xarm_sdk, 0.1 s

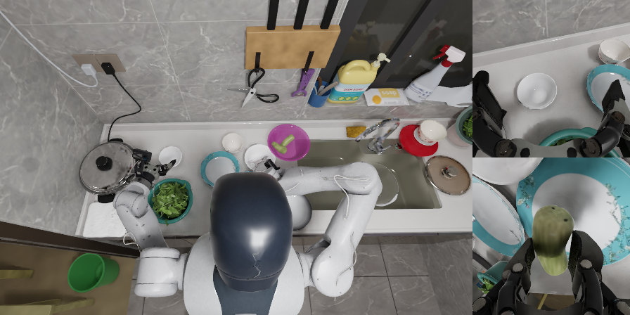R 383 -57 282, 30 29 -91, -65 -64 -42, 43. L 456 341 460, 92 -27 -28, -28 -96 2, 121. Camera -2 10 1401, 43 1 -90, -1 -100 -1
right.set_servo_cartesian([383.2, -57.3, 282.1, -155.4, -0.3, -45.8])
right.set_gripper_position(300)
left.set_servo_cartesian([456.0, 340.6, 459.9, 175.2, -73.5, -11.4])
left.set_gripper_position(850)

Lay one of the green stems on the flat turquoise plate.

right.set_servo_cartesian([378.8, -55.2, 248.4, -155.6, 0.5, -46.0])
right.set_gripper_position(0)
